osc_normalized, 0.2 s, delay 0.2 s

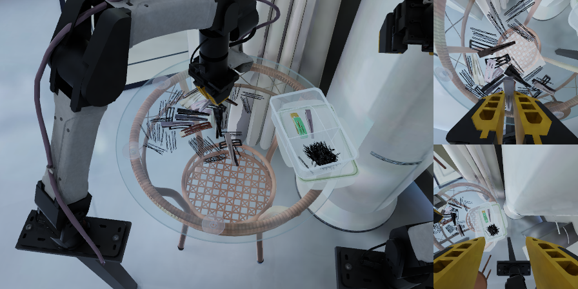R 275 -255 309, 46 -2 -89, 2 -100 3, 60. L 324 72 84, -1 1 -100, -61 -79 -1, 9. Camera -199 1 695, 54 7 -84, 12 -99 0

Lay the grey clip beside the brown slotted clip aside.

[0.000, 0.000, 0.000, 0.000, 0.000, 0.000, -0.28, 0.012, -0.130, -0.067, -0.003, -0.009, 0.177, 0.89]
